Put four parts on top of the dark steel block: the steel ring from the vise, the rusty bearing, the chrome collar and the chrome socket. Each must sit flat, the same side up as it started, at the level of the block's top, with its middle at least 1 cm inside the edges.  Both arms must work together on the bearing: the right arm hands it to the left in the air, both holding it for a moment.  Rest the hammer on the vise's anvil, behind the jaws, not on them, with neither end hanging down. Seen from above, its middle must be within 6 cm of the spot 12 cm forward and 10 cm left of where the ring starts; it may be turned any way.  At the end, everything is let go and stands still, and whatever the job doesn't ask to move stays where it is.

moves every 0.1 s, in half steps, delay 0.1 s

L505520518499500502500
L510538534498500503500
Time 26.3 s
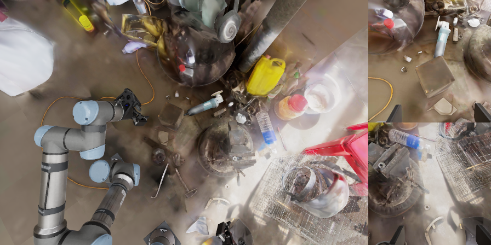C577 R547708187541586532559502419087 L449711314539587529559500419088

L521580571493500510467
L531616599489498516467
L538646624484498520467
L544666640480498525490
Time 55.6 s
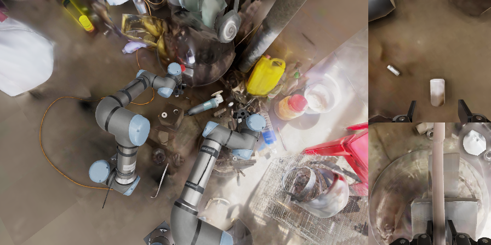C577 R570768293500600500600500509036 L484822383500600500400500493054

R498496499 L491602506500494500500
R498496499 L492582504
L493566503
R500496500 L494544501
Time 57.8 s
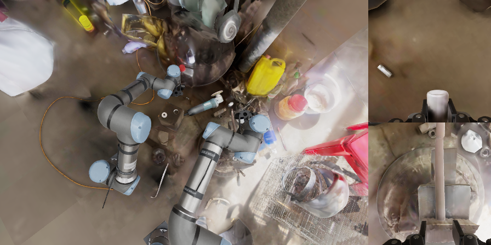C577 R569753285500600500600500509036 L482819382500600500400500490026

R470416319500500500514 L486280429
R473454338 L478292402
R478484363 L473306377
R484500407 L467328351
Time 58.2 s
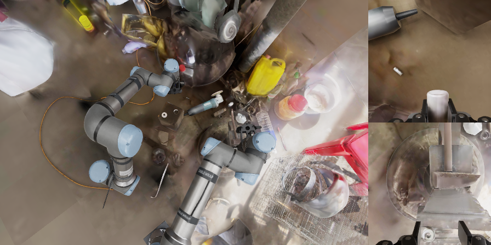C577 R566744265500600500600500509050 L480794374500600500400500490026

R490506444 L461346332
R494506469 L457378319
R497504486 L456406314
R499504494 L463460343
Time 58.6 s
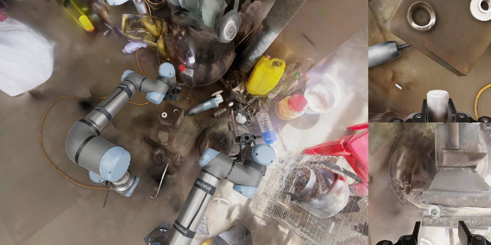C577 R564744258500600500600500509050 L476777354500600500400500490026

R499502497 L470508375
L482532417
L490542452
L494532474
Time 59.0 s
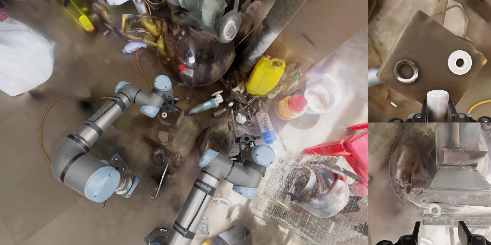C577 R564744258500600500600500509050 L472778340500600500400500490026

L497520486
L500510493
L501502496
hold
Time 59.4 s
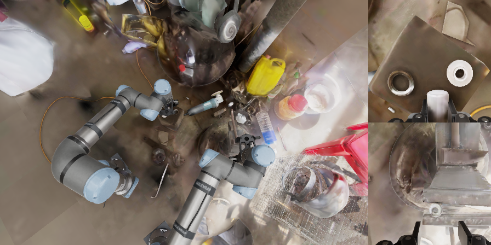C577 R564745258500600500600500509050 L472780338500600500400500490026

hold
hold
R500524500 L499498497500500500517
R499546502 L499496497500500500517
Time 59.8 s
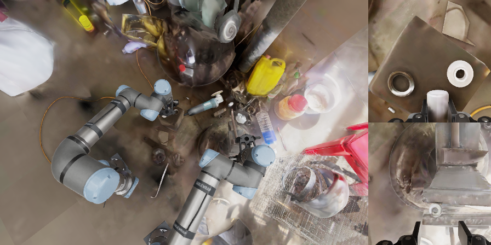C577 R564745258500600500600500509050 L472780338500600500400500490026

R496568502 L499496497500500500517
R496582502 L499496497500500500517
R495578504 L500498500500500500517
R495568504
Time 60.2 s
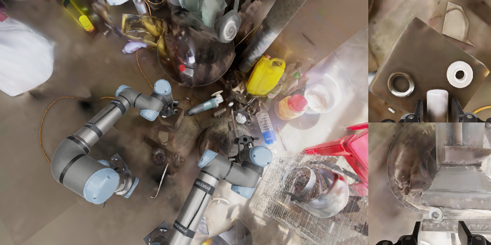C577 R564752258500600501600500509050 L472780338500600500400500490043

R498548503
R498530503
R499518502500500500460
R499512502500500500460
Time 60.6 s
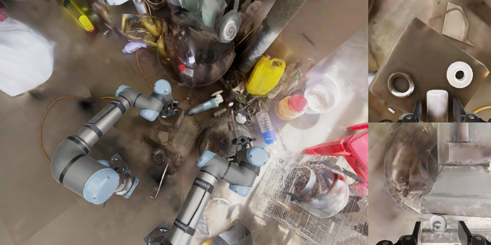C577 R564758258500600501600500509050 L472780338500600500400500490043

R499508502500500500460
R499506502
R499504502497500501464
R500502500498500499477
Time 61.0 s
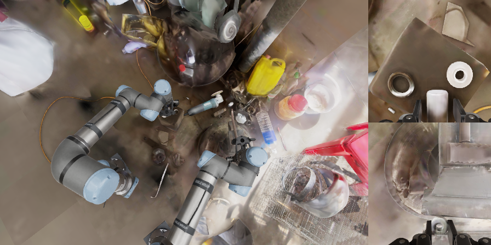C577 R564758258500600501600500509023 L472780338500600500400500490043

R500502500498500499478
R496480502498500499478 L500474500
R491456506 L500448500
R452456535 L470422518
